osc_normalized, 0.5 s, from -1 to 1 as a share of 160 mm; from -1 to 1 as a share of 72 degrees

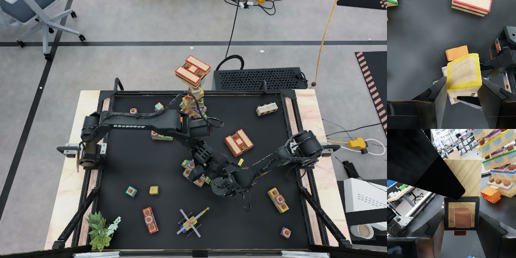R -8 4 140, 79 61 -11, 48 -71 -51, 31. L 8 6 174, 5 -33 -94, -73 -66 19, 31. Camera -295 17 1010, 41 0 -91, 0 -100 0

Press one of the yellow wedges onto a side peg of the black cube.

[-0.011, 0.006, -0.006, 0.000, 0.000, 0.000, 1.00, -0.014, 0.004, -0.029, 0.000, 0.000, 0.000, 1.00]
